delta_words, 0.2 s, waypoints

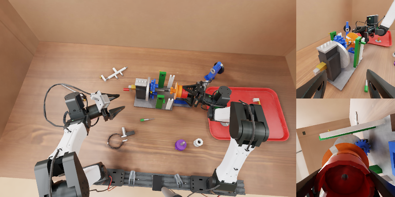R 192 768 371, -93 4 36, -4 97 -23, 63. L -114 687 281, 89 14 44, 45 -1 -89, 59. Camera 868, 1 92 40, 100 -2 0

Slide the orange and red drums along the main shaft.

R right 15 down 1 near 3 tipaway 0 close 15 L tipaway 0 open 1
